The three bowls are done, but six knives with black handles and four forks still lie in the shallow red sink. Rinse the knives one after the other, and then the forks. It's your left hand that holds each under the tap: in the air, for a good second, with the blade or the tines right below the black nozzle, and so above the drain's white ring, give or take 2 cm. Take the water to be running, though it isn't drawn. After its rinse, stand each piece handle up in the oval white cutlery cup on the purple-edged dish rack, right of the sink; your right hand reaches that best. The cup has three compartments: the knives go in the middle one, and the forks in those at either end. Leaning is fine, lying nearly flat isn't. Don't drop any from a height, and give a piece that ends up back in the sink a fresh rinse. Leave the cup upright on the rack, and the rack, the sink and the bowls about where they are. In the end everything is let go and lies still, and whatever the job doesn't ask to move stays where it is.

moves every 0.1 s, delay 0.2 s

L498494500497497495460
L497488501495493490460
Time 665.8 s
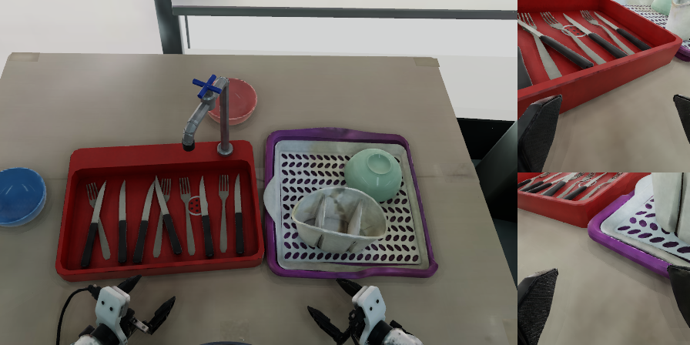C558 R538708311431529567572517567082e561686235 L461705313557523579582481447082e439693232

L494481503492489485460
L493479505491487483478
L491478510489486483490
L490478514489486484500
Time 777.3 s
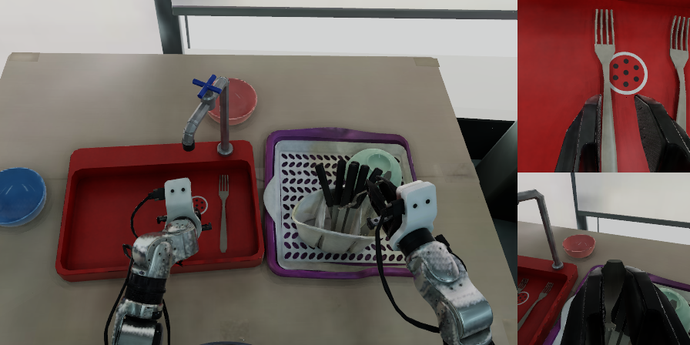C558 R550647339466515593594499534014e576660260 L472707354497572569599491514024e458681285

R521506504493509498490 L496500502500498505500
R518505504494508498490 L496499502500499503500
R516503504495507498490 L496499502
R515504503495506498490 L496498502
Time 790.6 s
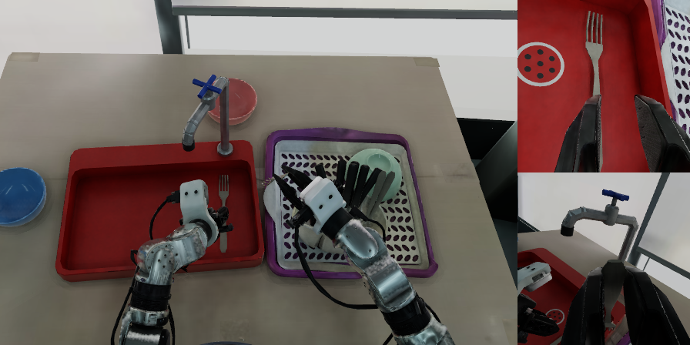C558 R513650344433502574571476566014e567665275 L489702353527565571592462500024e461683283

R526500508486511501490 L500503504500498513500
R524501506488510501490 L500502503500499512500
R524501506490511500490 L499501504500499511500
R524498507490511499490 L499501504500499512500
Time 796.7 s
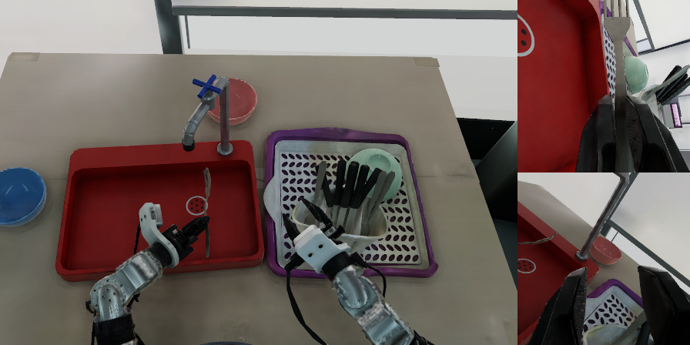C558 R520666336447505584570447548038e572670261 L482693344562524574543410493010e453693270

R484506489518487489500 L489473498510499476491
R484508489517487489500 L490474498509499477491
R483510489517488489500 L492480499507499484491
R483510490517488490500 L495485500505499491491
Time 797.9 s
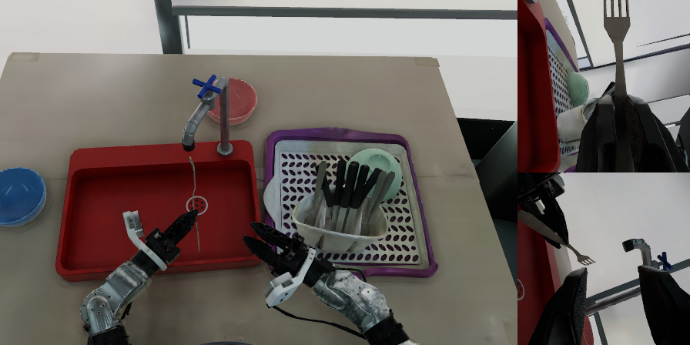C558 R500673328413484547527405516038e564678268 L478683343564490577508402480010e453695267

R476525500517492490500
R473526501517492489500
R472521503514494491500
R475517503510496493500
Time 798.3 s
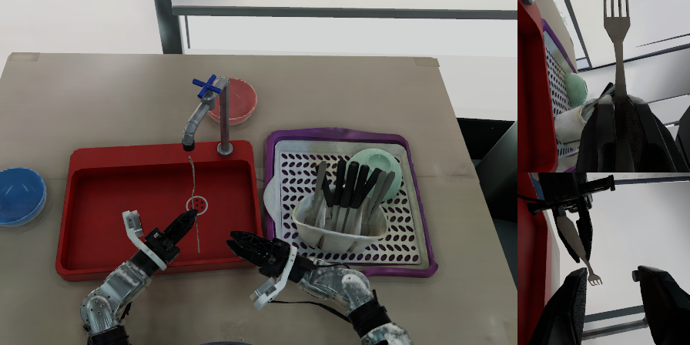C558 R492679327407484534515401495038e558679275 L478683343563489577508402480010e453695267

R479512504506498496500
R484508504505499497500
R490506503503499498500
R492503503
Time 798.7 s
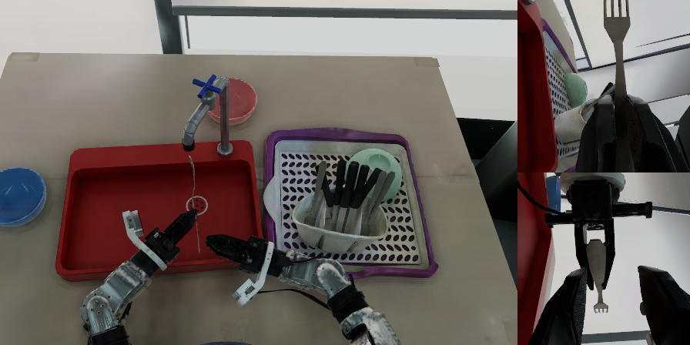C558 R482684328404488526508402482038e551679281 L478683343563489577508402480010e453695267

R492501503
R491500503
R492500503
R492501503500501500500
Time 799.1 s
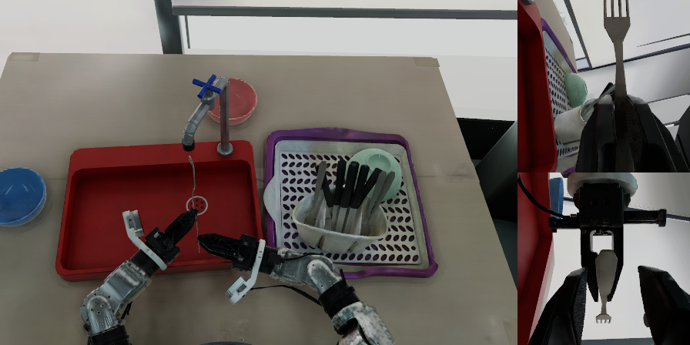C558 R479685329404489524506402480038e548678282 L478683343563489577508402480010e453695267

R493500503
R494500502
R497500502
hold
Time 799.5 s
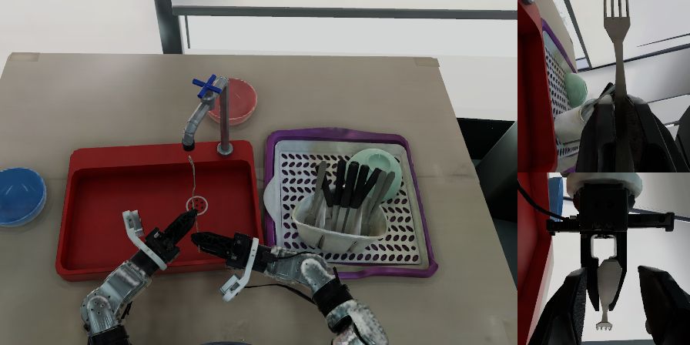C558 R476685330404489524506402479038e546678283 L478683343563489577508402480010e453695267

R500500501500500500462
R500500500500500501462
R500500500499500501476
R500499499499500501487
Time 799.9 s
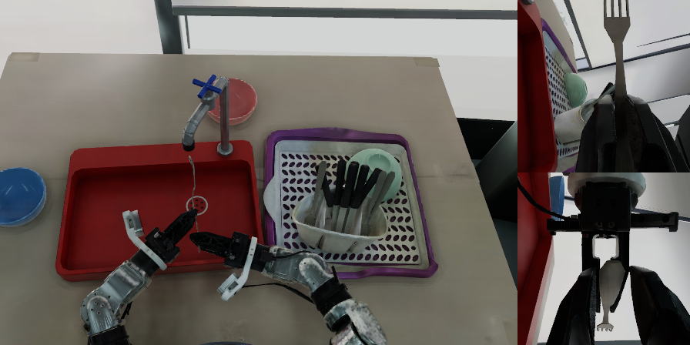C558 R476685330404490525505402479020e546678284 L478683343563489577508402479010e453695267

R500499499499500501487
R500499500499500501487
R500499499
R500499499
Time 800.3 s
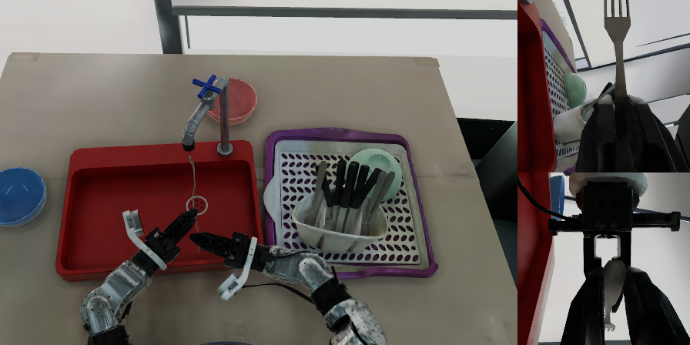C558 R476685330404489525505402479014e546678284 L478683343563489576508402479010e453695267

hold
hold
hold
L499501500500500500527
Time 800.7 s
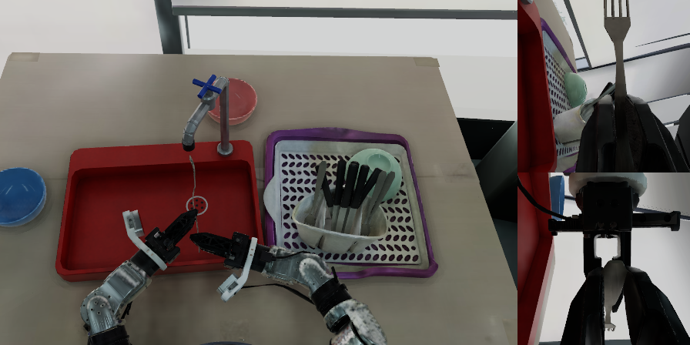C558 R476685330404489525505402479014e546678283 L478683342564489576508402479010e453695267

L499501501500500500527
L500501500500500501521
hold
hold
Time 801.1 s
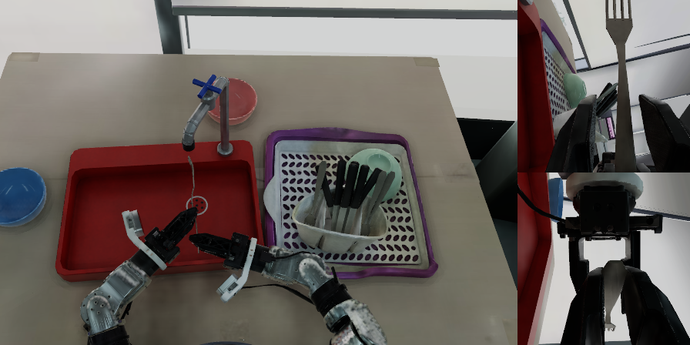C558 R475685329404489524506402480014e546679283 L477683343563489577507402479033e453695267

hold
hold
R509495501495500503490
R518489500490501506490
R525482500484501509490 L494502493
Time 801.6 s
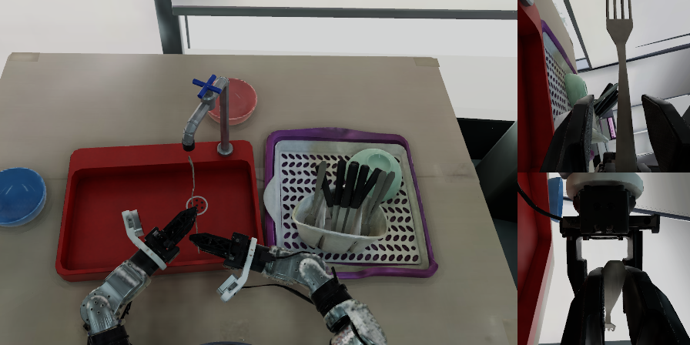C558 R476685330404489525506402480014e546679283 L477683343563489577508403479035e453695267

R526477499481501511490 L489503487
R525474500480501513490 L482502479
R524474501480502513490 L478499475
R521474503480502513490 L479499476
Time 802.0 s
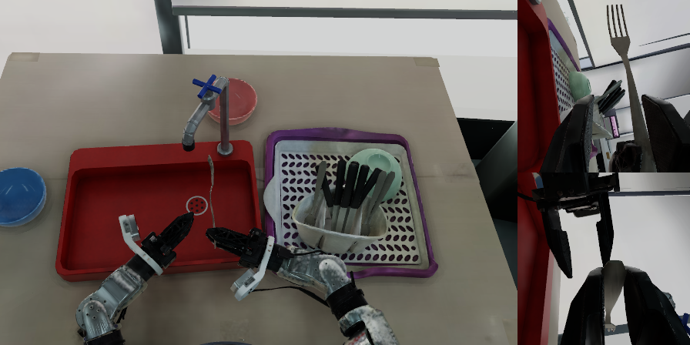C558 R484680331406485530515401498014e551679281 L475684340563491577510402480035e452696265

R520474504480502513490 L482498479
R518475506479503513490 L489497487
R518477507479503512490 L494496493
R517477508479504512490 L498497498
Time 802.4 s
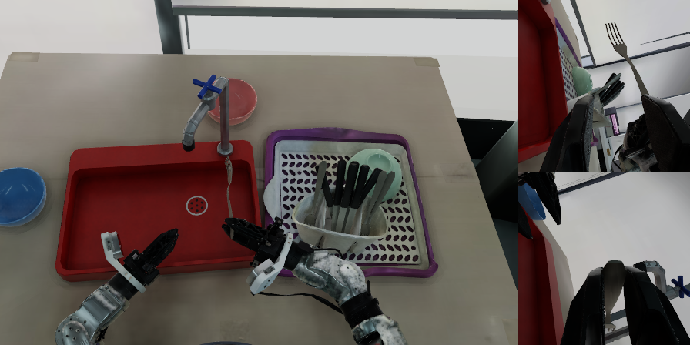C558 R492672332409481538529407521014e556679277 L469685332564491577510402480035e449697259

R515479508479504511490 L498498499e505501502
R514479509478504511490 L498499499e505501502
R513480509478504511490
R513481510478504511490 L499502500
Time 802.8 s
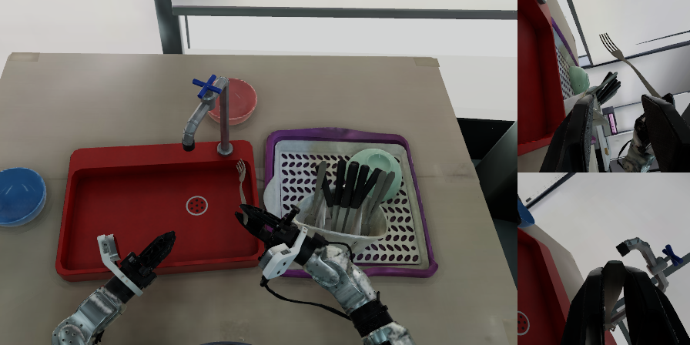C558 R497665335414480548542419542014e560678274 L468684331564489576508403479035e448697258

R513483510479505510490
R515484510479506509490
R516483510479506509490
R518484510479508508490
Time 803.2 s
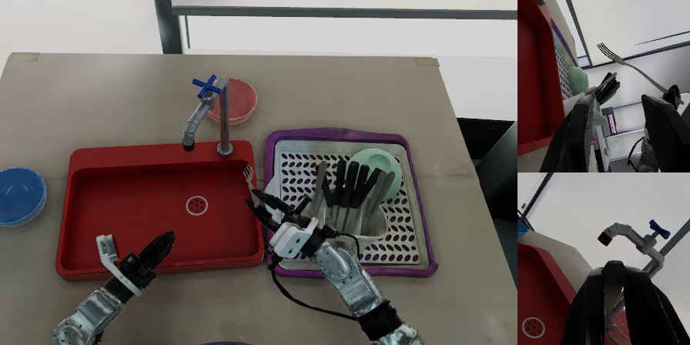C558 R501659338419483556553436556014e562676273 L468684331563489576509403479035e449697259

R520485511479509508490
R522487510479510506490
R524488510480511506490
R526490510480512505490
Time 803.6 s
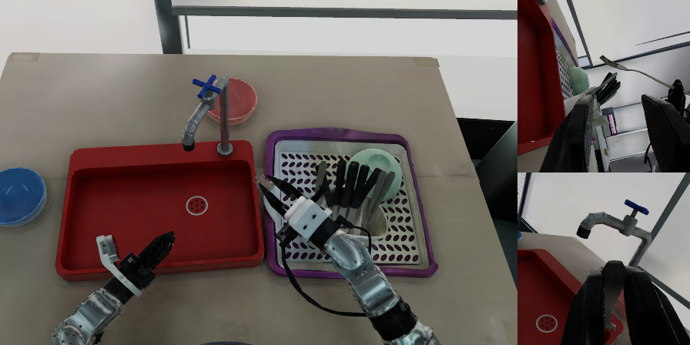C558 R508653342427492568565460565014e566670274 L468684331563489577509403479035e449697259

R527492510480513504490
R530493510480514503490
R532496510480515502490
R524499507487511501490
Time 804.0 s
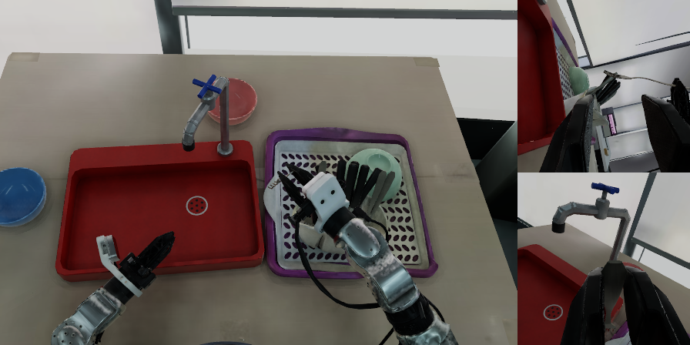C558 R515649345437506578575479563014e567664275 L468684331563489577509403479035e449697259

R522501506488510500490
R522500506490510500490
R524498507490510500490
R519500505492508500490
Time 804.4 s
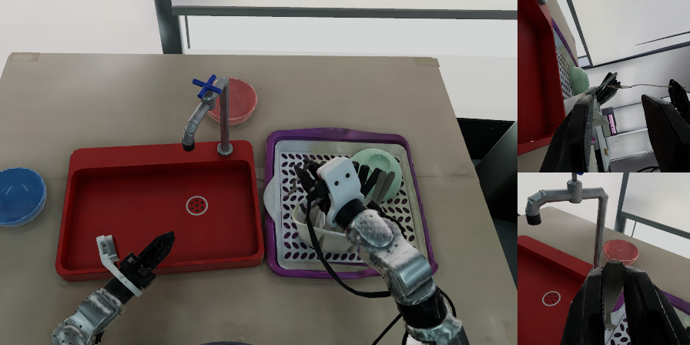C558 R521649347446518582582489557014e568659277 L468684331563489577509403479035e449697259

R517499505494507500490
R515500504495506500490
R516499505495506500490
R515499504495506499490
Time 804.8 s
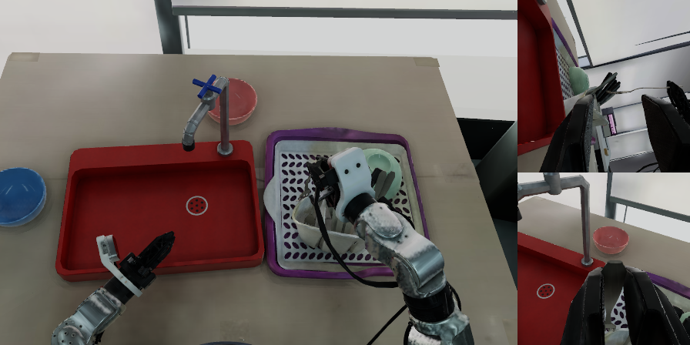C558 R527649348453528584586494550014e567655278 L468684331563489577509403479035e449697259

R515499504495507499490
R514502504494507499490
R511502503496505500490
R508502503498503500490
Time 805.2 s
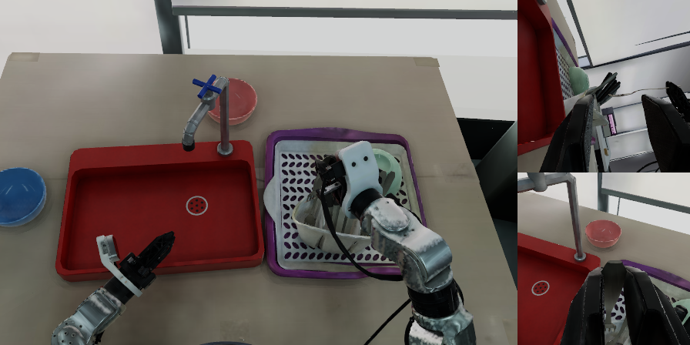C558 R530648349458533585589496545014e567653279 L468684331563489577509403479035e449697259

R506501502
R506500502
R506500502
R506500502
R505500502
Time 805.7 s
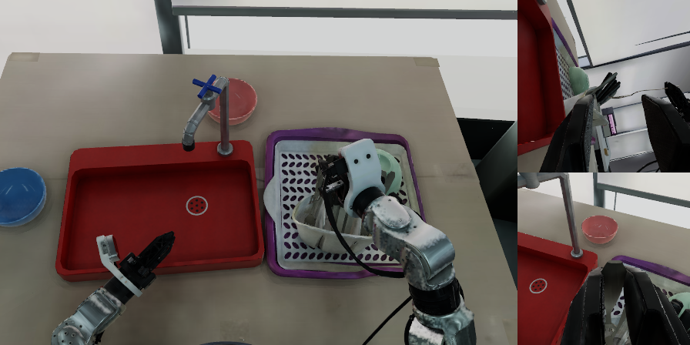C558 R531648349460535585590497543014e567652279 L468684331563489577509403479035e449697259

R503500502
hold
hold
hold
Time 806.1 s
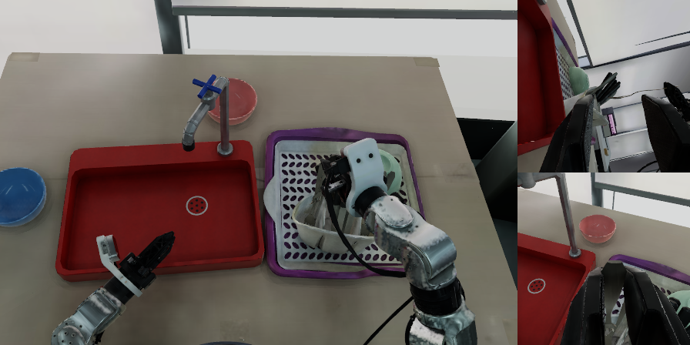C558 R532648350461535585591498542014e567652279 L468684331563489577509403479035e449697259

hold
R502509503497504500490
R504519506493509501490
R505530509488513502490
R505537510485514503490
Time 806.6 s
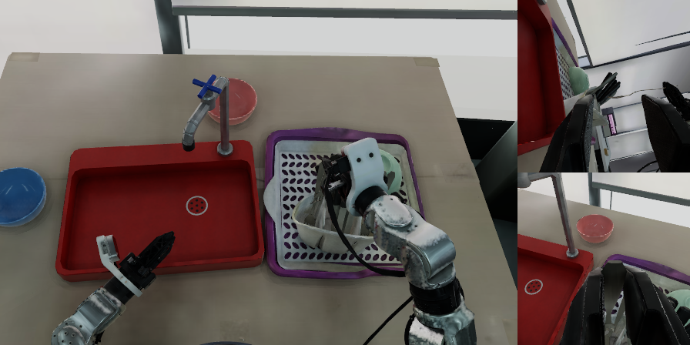C558 R533649351464536586592497539014e566652280 L468684331563489577509403479035e449697259

R508538513484516502490
R508538514484515502490
R507537514483514501490
R508537515483513501490
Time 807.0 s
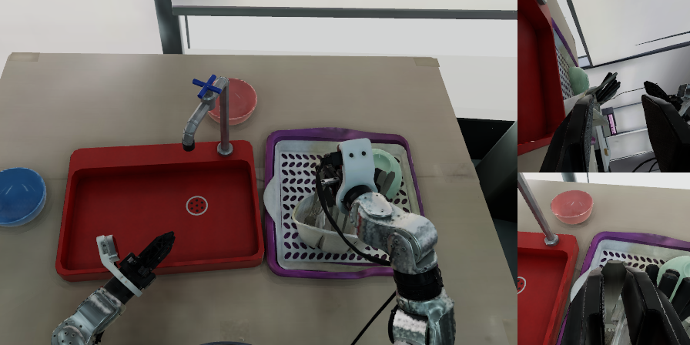C558 R536660354477547585597504524014e563655283 L468684331563489577509403479035e449697259

R506530513486510500490
R507525510488508500490
R503514506494504500525
R501507502497502499525
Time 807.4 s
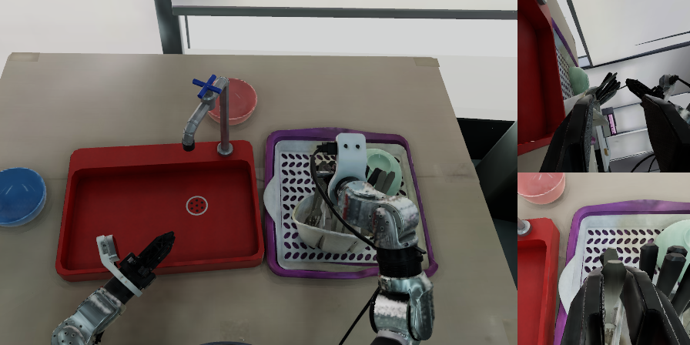C558 R539672360490564577599509505014e556655289 L468684331563489577509403479035e449697259

R498502500499499499519
R496501500
R496500500
R496498500
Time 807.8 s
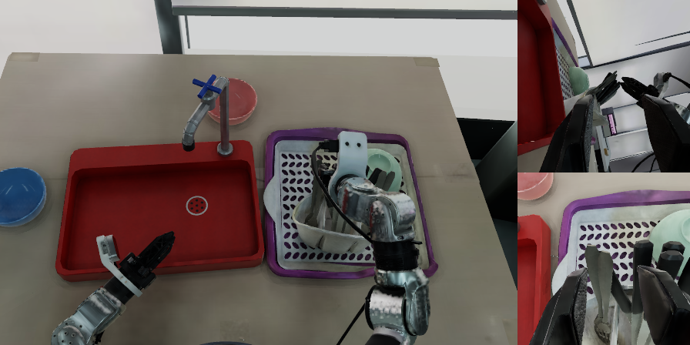C558 R540675361493567574600510501037e555654290 L468684331563489577509403479035e449697259

R496499499
R494496493505495497500
R493492487510492495500
R489486482515488494500
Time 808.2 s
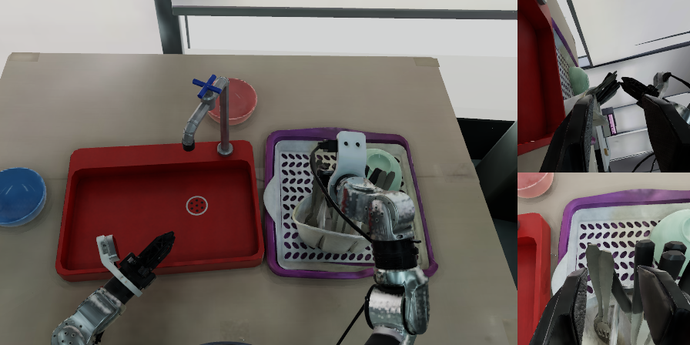C558 R540675361493567574600508502037e555654289 L468684331563489577509403479035e449697259

R489481480518488494500
R486479481519487494500
R485481481519486494500
R487482482519486493500
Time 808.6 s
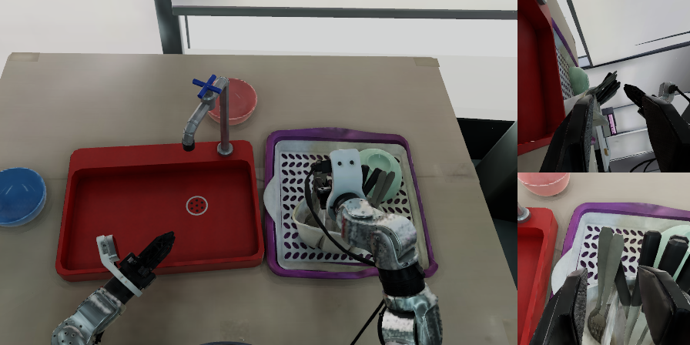C558 R538674354488556582599498515037e561661284 L468684331563489577509403479035e449697259

R490484484519488493500
R493487490514492495500
R494487492513493496500
R496490493511494496500
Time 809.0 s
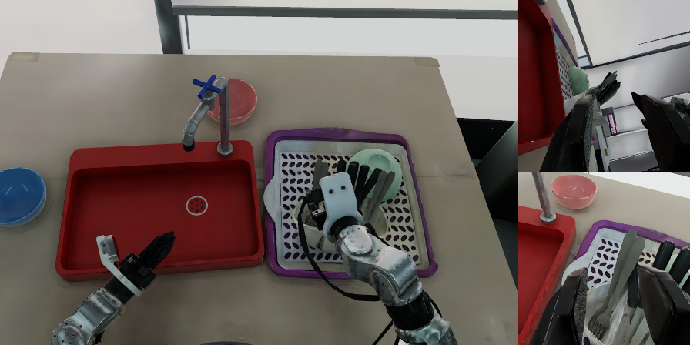C558 R532671348477542588594487530037e567664276 L468684331563489577509403479035e449697259

R497492492511494496500
R498492494509496497500
R499493495508497497500
R499493496508496497500
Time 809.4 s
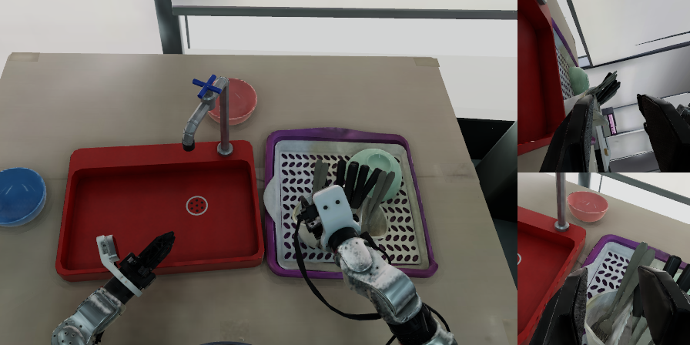C558 R529669345471533590591479537037e569666272 L468684331563489577509403479035e449697259

R499494495508496497500
R499494495508496496500
R501496497506498497500
R503497499504500499500
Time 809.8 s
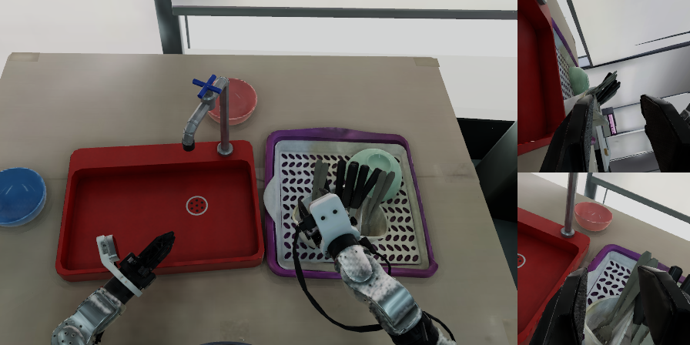C558 R528667342466526590587473541037e570666269 L468684331563489577509403479035e449697259

R504499501
R504499501
R504499501
R504500501
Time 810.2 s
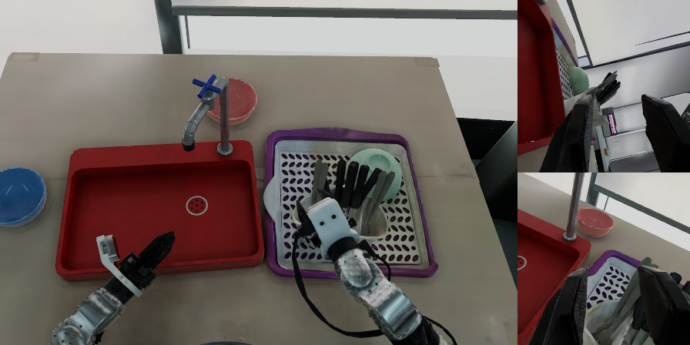C558 R527667342464523591586471541037e571667268 L468684331563489577509403479035e449697259

R504500501
R503499501
R502499500
hold
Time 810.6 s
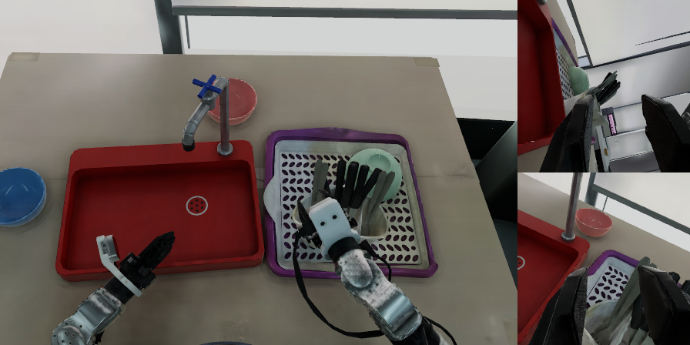C558 R528667342465523591586471541037e571667268 L468684331563489577509403479035e449697259

hold
hold
hold
hold
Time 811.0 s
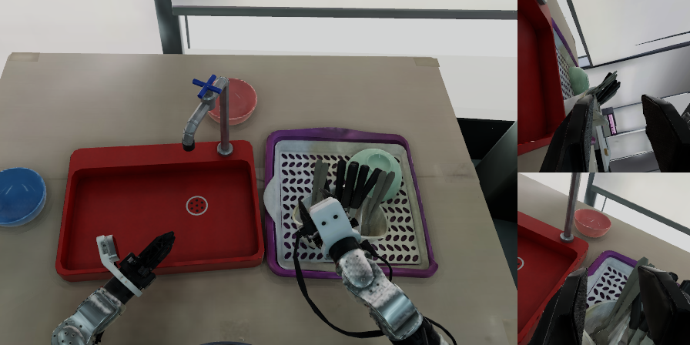C558 R528666342465522591587471540037e571667268 L468684331563489577509403479035e449697259

hold
hold
hold
hold
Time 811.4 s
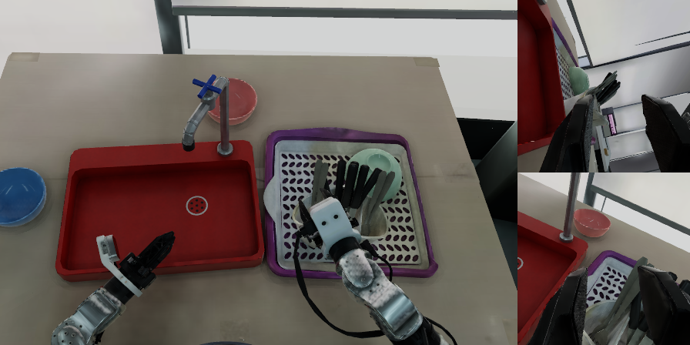C558 R528666342466522591587470540037e571667268 L468684331563489577509403479035e449697259

hold
hold
hold
hold
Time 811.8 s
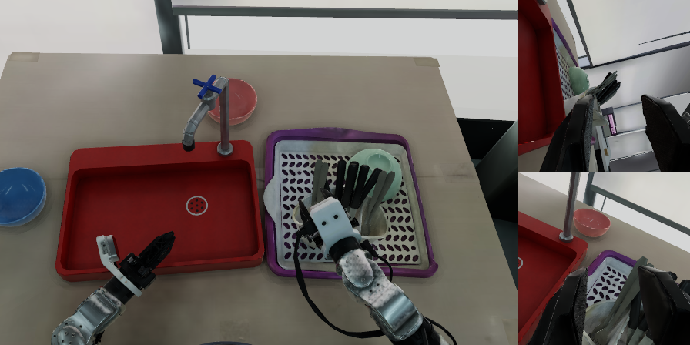C558 R528666342466522591587470540037e571667268 L468684331563489577509403479035e449697259

hold
hold
hold
hold
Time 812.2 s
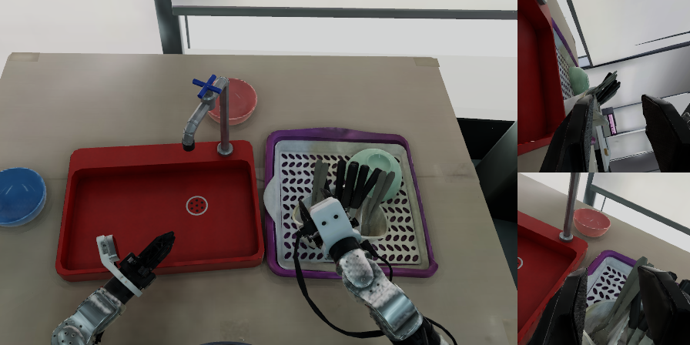C558 R528666342466522591587470540037e571667268 L468684331563489577509403479035e449697259

done
